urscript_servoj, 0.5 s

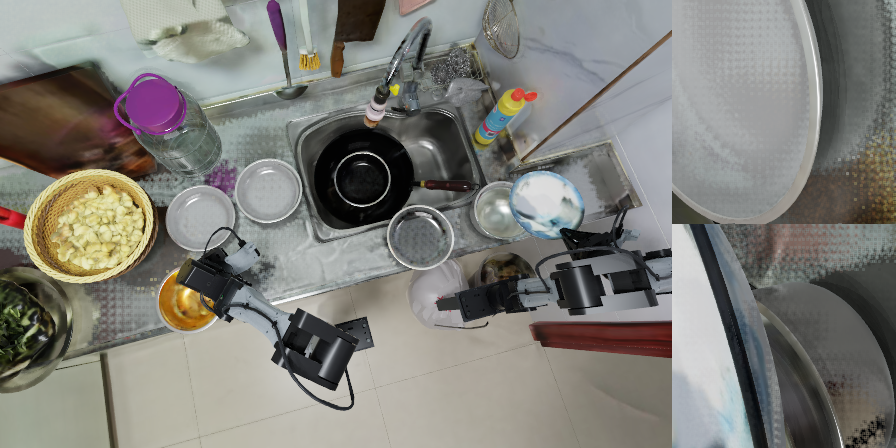R joints -96 85 50 -80 -50 -30, 112 -398 141, 79 18 -58, -57 -12 -81, 6. L joints 48 85 43 -10 20 112, 284 462 93, 64 20 -74, -70 -25 -67, 25. Camera 56 207 1085, 23 -6 -97, -25 -97 0
servoj([-1.6783, 1.4771, 0.8749, -1.3946, -0.8778, -0.5235]) # right
rq_move(239) # right
servoj([0.8455, 1.4882, 0.7488, -0.1681, 0.3535, 1.9620]) # left
rq_move(189) # left

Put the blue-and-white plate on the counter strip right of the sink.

servoj([-1.7450, 1.5495, 0.9281, -1.1164, -1.0155, -0.1753]) # right
rq_move(254) # right
servoj([0.8355, 1.4575, 0.7440, -0.1624, 0.3499, 1.9512]) # left
rq_move(188) # left
